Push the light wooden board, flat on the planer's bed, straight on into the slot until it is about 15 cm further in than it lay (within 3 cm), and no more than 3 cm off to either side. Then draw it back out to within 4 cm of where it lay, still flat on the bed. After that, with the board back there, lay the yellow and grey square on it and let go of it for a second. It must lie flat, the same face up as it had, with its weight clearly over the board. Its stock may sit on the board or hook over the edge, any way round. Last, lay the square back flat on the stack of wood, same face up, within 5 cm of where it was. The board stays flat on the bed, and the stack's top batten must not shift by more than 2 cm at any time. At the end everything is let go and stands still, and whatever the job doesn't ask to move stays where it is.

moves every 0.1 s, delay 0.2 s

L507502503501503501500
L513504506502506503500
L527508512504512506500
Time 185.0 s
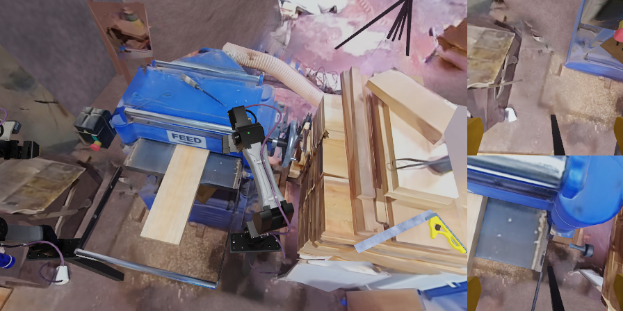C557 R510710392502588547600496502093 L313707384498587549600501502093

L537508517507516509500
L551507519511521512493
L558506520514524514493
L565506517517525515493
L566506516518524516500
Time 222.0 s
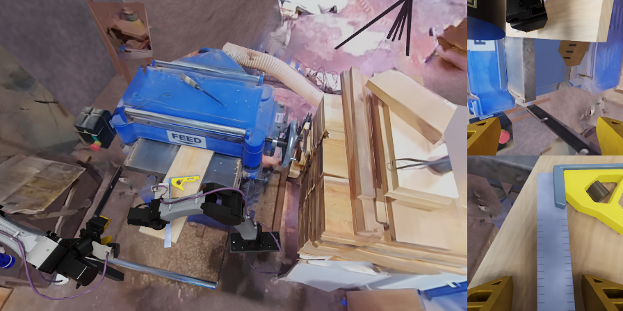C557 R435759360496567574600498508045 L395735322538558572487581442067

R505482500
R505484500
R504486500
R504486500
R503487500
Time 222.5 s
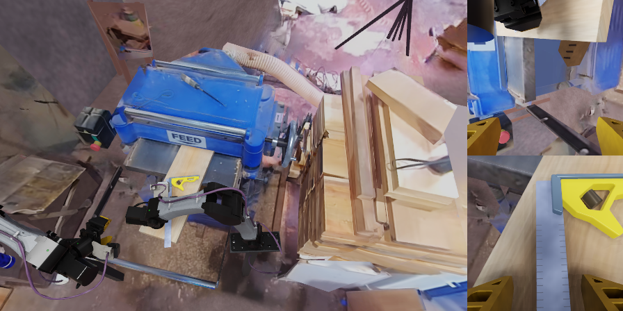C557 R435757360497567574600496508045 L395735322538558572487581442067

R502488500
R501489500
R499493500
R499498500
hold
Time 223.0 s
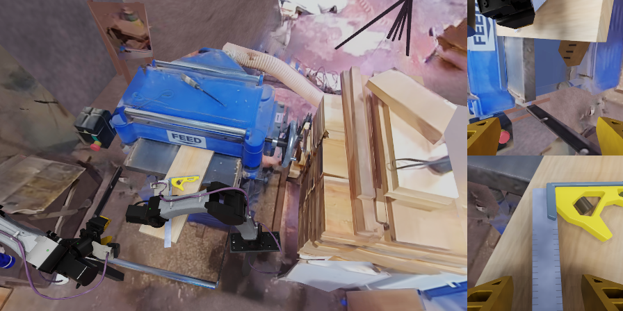C557 R436753360496567574600497508045 L395735322538558572487581442067

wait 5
R500505500
R500509500501499499500
R500513500
R500517500
R500519500
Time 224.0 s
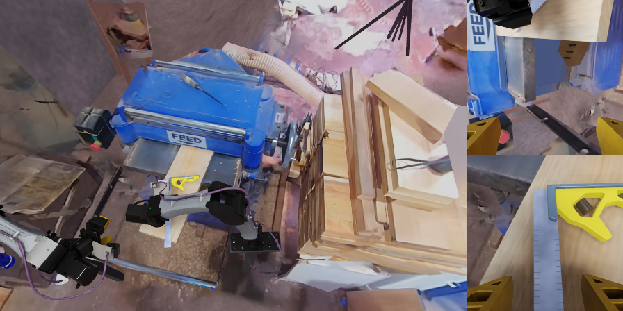C557 R436753360496568573600498508045 L395735322538558572487581442067

R499520500501498499500
R498517500
R499514500
R498511501
R499511500
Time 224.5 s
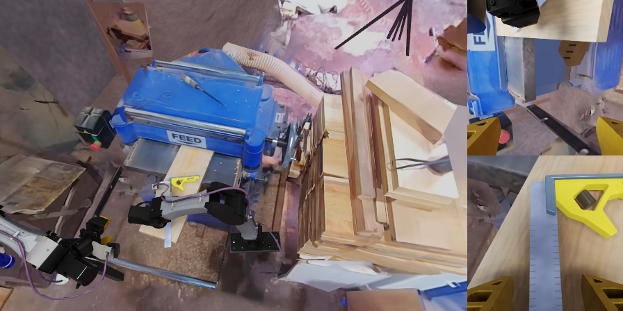C557 R436756360495568573600498508045 L395735322538558572487581442067

R500511500
R501511500
R501510500
R500508500
R499506500
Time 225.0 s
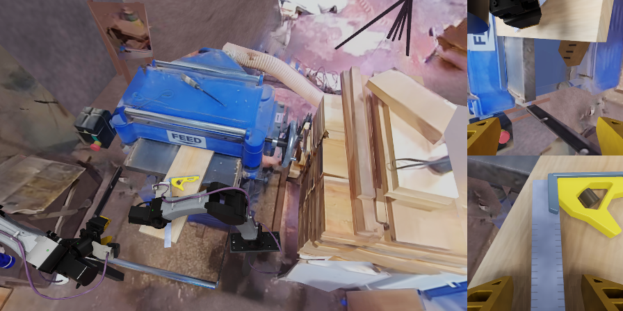C557 R436757360495568574600498509045 L395735322538558572487581442067

R500504500
hold
hold
hold
hold
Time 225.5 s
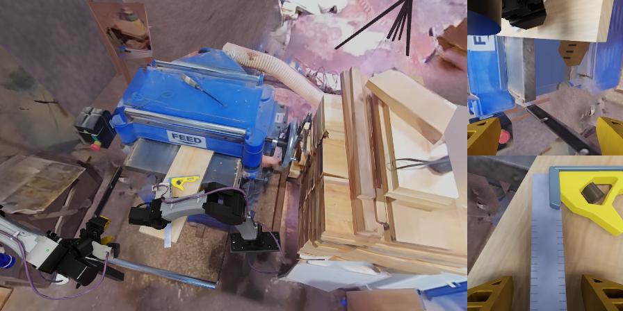C557 R436759360495568573599497510045 L395735322538558572487581442067

R500499500501500500460
R500499500501500500460
R500499501501500500476
R500499501500500500476
R500499501500500500476
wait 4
R500492500
R500484500
R499467500
R499451501
R507433506502502501490
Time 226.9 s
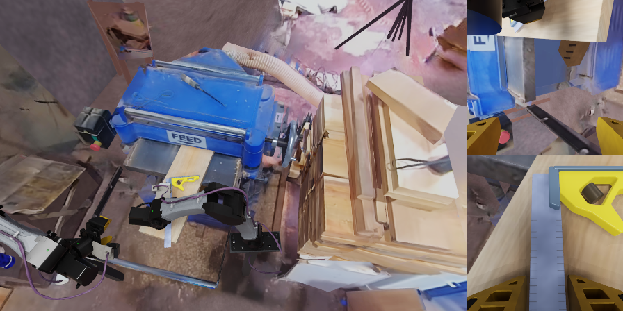C557 R436758359496568573599496510025 L395735322538558572487581442067

R519424511503503501490
R541419519504506500490
R556413526505508501490
R565410528506509501490
R568410526507509500490
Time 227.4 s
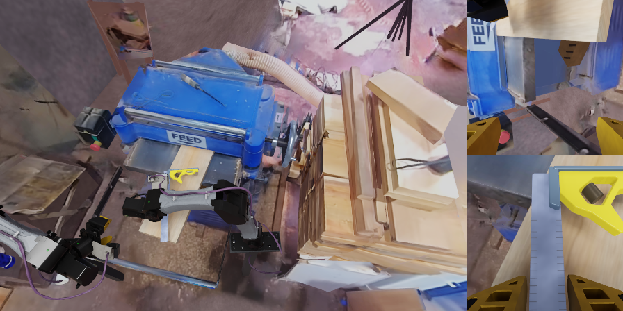C557 R440739363498568573600497506025 L395735322538558572487581442067

R568412522508510499490
R570414521509510497490
R573417526517512496490
R576419530525513494490
R579423536524515494490
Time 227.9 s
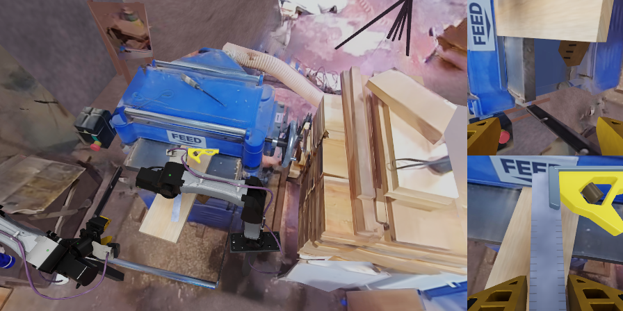C557 R459712373506565576600500493025 L395735322538558572487581442067

R577423542521516495490
R578426545515518497490
R578430542510517497490
R579434534508516496490
R578440528506514495490
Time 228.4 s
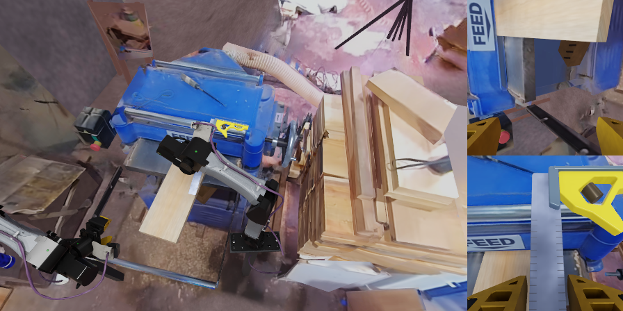C557 R485690391526552581595499469025 L395735322538558572487581442067

R575450522503513494490
R573457519501512495490
R573464512500511496490
R575468505500509498490
R576473495501508499490
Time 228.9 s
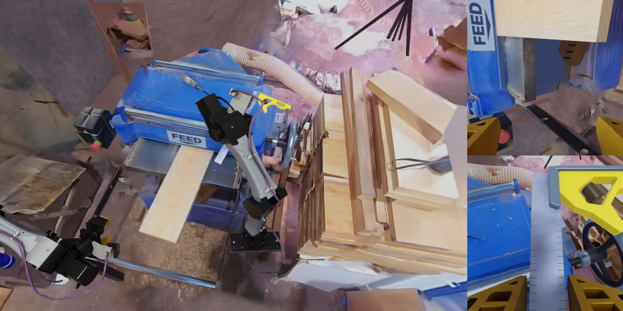C557 R522671403551547572583497444025 L395735322538558572487581442067

R575474490503507500490
R571475484506505500490
R569470477511504500490
R566466468514503500490
R562461465516503498490
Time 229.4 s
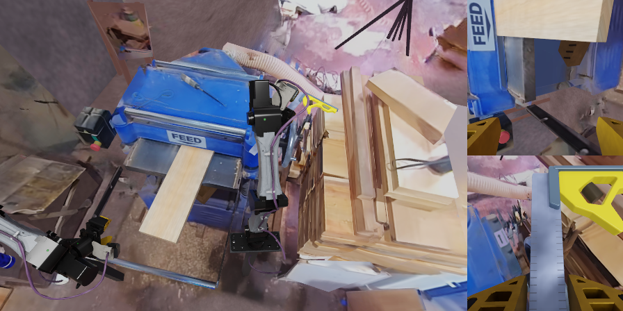C557 R558671397565554553568488428025 L395735322538558572487581442067

R556461464517502497490
R551464465516501495490
R545465465515500494490
R541464465515499492490
R536461464515498490490
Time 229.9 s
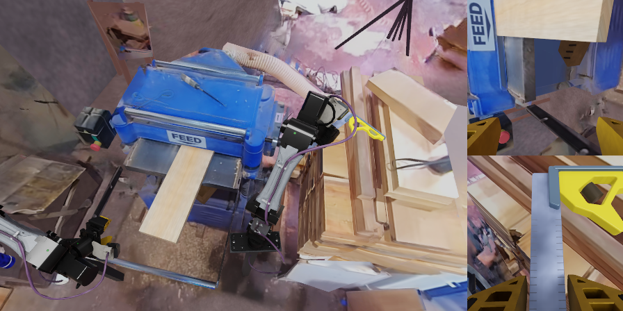C557 R585671378572557540554492416025 L395735322538558572487581442067

R533460463515498488490
R529460461514498487490
R528459460512498485490
R525459459511498484490
R524459458509498483490
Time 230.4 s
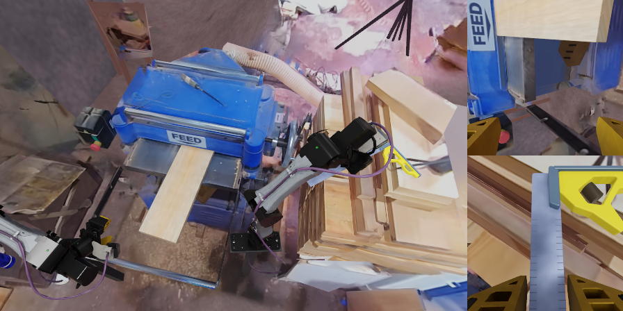C557 R602671353575559530538497408025 L395735322538558572487581442067

R520458457508498482490
R516457455506498482490
R512463456504497483490
R510470459502496485490
R511488472501494490490
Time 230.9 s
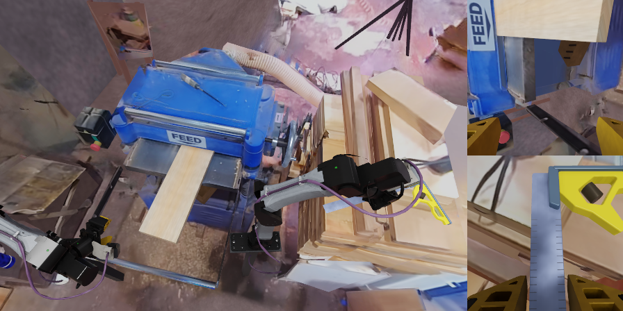C557 R613671322580557517520502402025 L395735322538558572487581442067

R515499482499492494490
R519508494499490496490
R524514497498489498490
R528515501499489497490
R531511502498488495490
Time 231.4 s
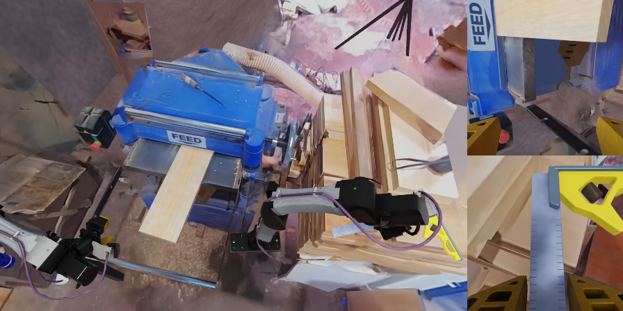C557 R617681311574565516519502402025 L395735322538558572487581442067

R533506507498487493490
R537501511498486490490
R538499515499485489490
R537499518499485488490
R530498519500487488490
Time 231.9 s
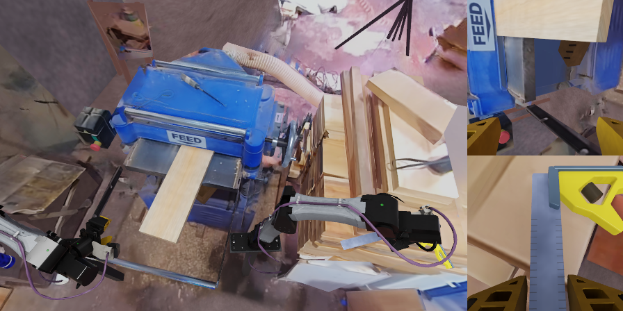C557 R627697309564574520527502404025 L395735322538558572487581442067

R523502518502489490490
R516502517504491492490
R510502517505493494490
R504499517505494495490
R501498516505494497490
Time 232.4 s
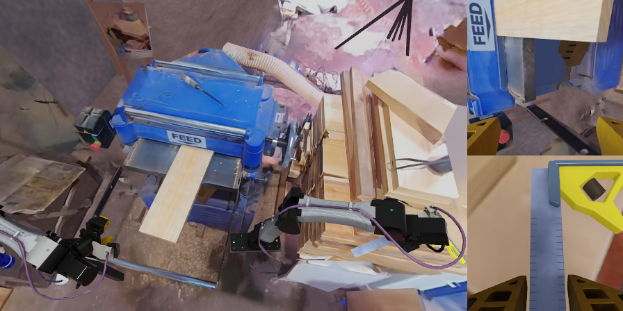C557 R634700310568570521533497406025 L395735322538558572487581442067

R501498516505494498490
R501498516505494498490
R501498516505494498490
R501498516505494498490
R501498516505495499490
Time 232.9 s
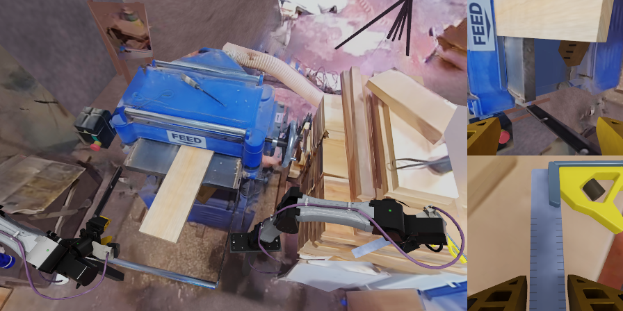C557 R634700310569569521533496406025 L395735322538558572487581442067

R501498516506495499490
R501498515505495499490
R501498515505495499490
R501498515506495499490
R500498514505495499490
R500498511505496499490
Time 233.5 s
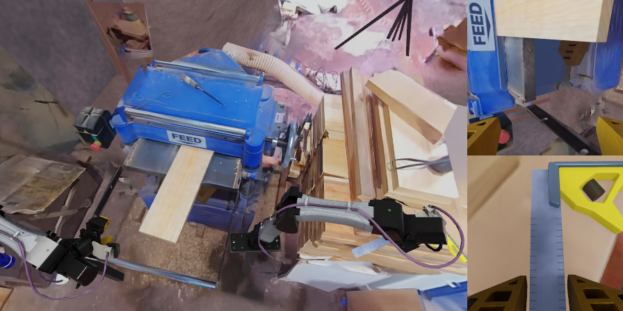C557 R635700311569569523534496406025 L395735322538558572487581442067

R499499509504497500490
R499498508504498500490
R499499506503498500490
R499499503
hold
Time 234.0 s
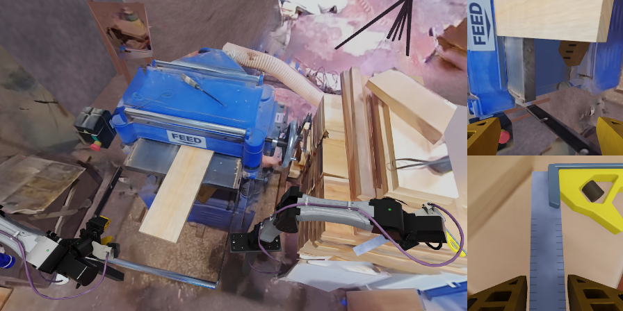C557 R635700313569567527537499407025 L395735322538558572487581442067

hold
hold
hold
hold
hold
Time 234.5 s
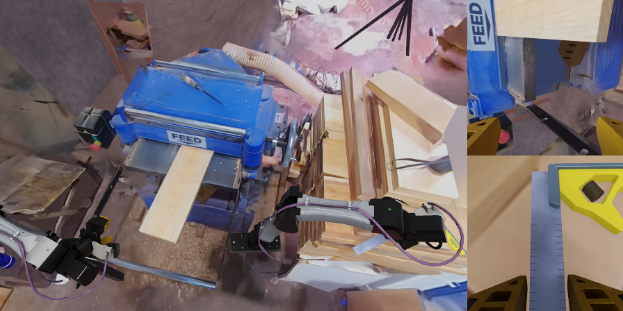C557 R635700314569567528538499407025 L395735322538558572487581442067

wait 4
R499499499500501500522
R499499499500501500522
R499499498500501500519
R501499495498502499500
R501499494497502499500
R501499494497502499500
R501493494497502499500
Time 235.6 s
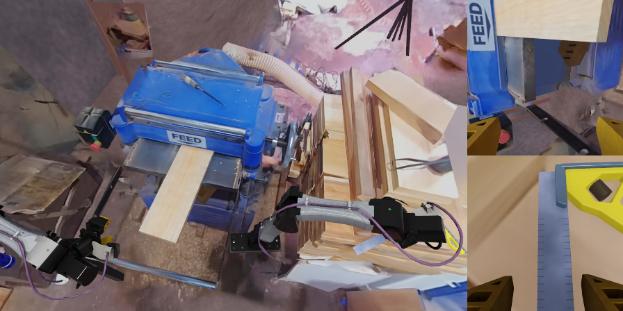C557 R634700315568567530539503408045 L395735322538558572487581442067

R500486494497502499500
R496473493497502499500
R493464491497501498500
R484464488499501497508
R475469485500501497509
R472477486502500498509
R474477491502498497505
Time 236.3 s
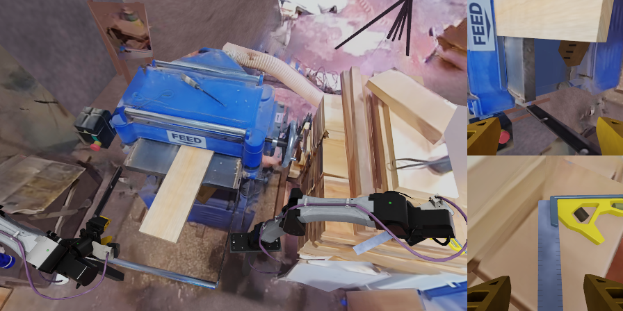C557 R630686311572564528536501407054 L395735322538558572487581442067

R480480497501497496500
R485484500500497496500
R492492501500497498500
R494493501499497497500
R496492500499497496500
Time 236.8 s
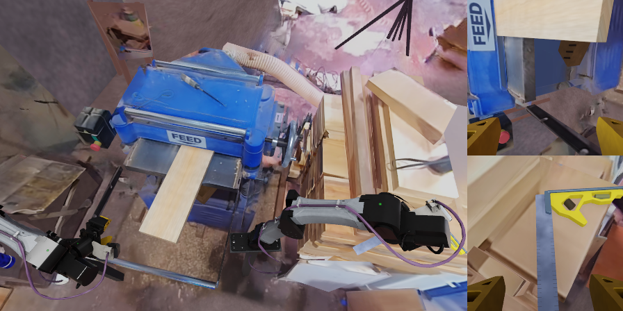C557 R625681310573562529535503406057 L395735322538558572487581442067

R498493499498498497500
R498493499498498497500
R498493500498498497500
R500496499498498497500
hold
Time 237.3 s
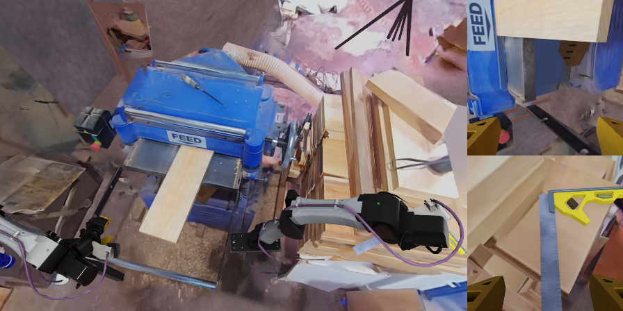C557 R624679310574561530537502407057 L395735322538558572487581442067

hold
hold
hold
hold
hold
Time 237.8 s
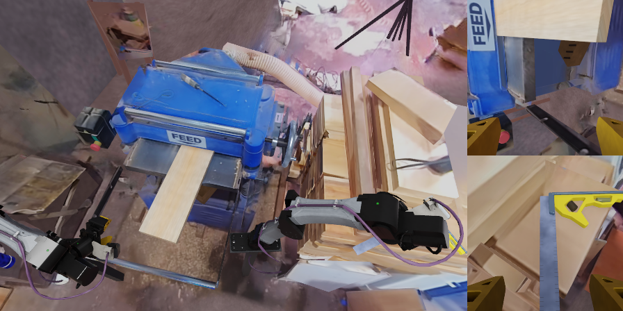C557 R624679310574561531538501407057 L395735322538558572487581442067

hold
R501497499
R500497500
R500497500
R500497500
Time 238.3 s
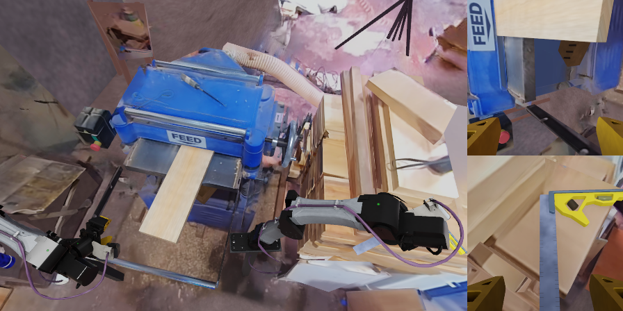C557 R624680309573561531538501407057 L395735322538558572487581442067

R499497500
R499498500
R499498500
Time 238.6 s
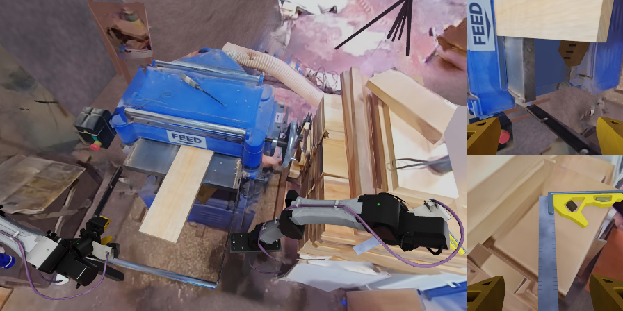C557 R624680309574561530538501407057 L395735322538558572487581442067

done
